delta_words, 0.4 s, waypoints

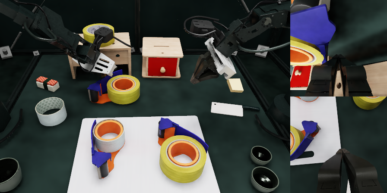R 142 362 521, -61 80 -1, -1 1 100, 0. L -128 457 681, 31 80 52, -85 -2 53, 0. Camera 510, 1 63 77, 100 -2 0

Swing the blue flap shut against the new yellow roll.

R right 0 L right 4 near 2 tipaway 0
